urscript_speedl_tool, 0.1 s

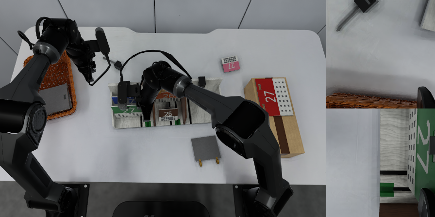R -74 758 309, -30 96 -2, -7 0 100, 5. L -240 684 421, 4 99 16, 35 13 -93, 18. Camera 877, 1 93 37, 100 -1 0

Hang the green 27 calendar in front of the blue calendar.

speedl(in_tool([-0.003, 0.026, 0.010, 0.00, 0.00, 0.00]), a=5) # right
rq_move(255) # right
speedl(in_tool([0.000, 0.000, 0.000, 0.00, 0.00, 0.00]), a=5) # left
rq_move(207) # left
